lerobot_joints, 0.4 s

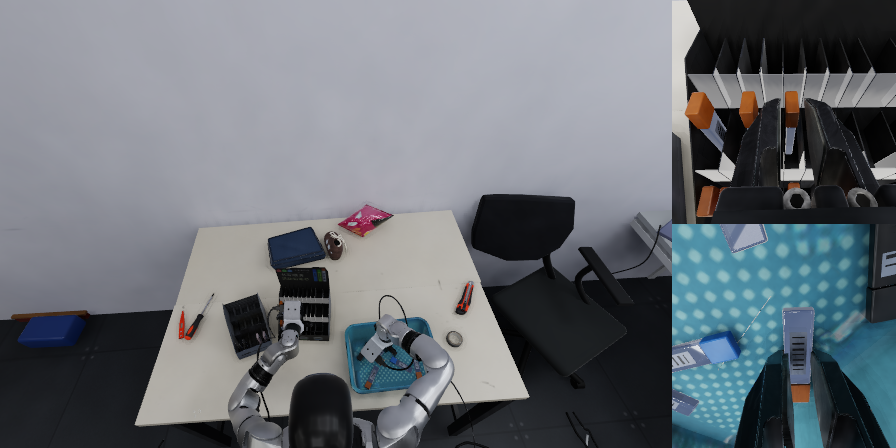R joints -82 -61 88 8 -1 -3 65, 282 -184 17, -1 0 -100, 76 65 -1, 15. L joints -48 38 -29 -9 -65 36 46, 409 91 119, 93 -9 -36, -10 -100 0, 15. Camera -92 -32 1077, 67 -2 -75, -7 -100 -3
{"right_j1.pos": -81.6, "right_j2.pos": -61.1, "right_j3.pos": 88.0, "right_j4.pos": 8.1, "right_j5.pos": -1.0, "right_j6.pos": -2.9, "right_j7.pos": 64.5, "right_grip.pos": 18, "left_j1.pos": -48.3, "left_j2.pos": 37.5, "left_j3.pos": -29.0, "left_j4.pos": -9.4, "left_j5.pos": -65.1, "left_j6.pos": 35.8, "left_j7.pos": 45.9, "left_grip.pos": 18}

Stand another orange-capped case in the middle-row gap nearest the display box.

{"right_j1.pos": -89.2, "right_j2.pos": -64.6, "right_j3.pos": 86.0, "right_j4.pos": -2.8, "right_j5.pos": -1.1, "right_j6.pos": -0.5, "right_j7.pos": 70.0, "right_grip.pos": 0, "left_j1.pos": -47.1, "left_j2.pos": 44.6, "left_j3.pos": -22.1, "left_j4.pos": -21.2, "left_j5.pos": -79.7, "left_j6.pos": 44.1, "left_j7.pos": 48.9, "left_grip.pos": 31}
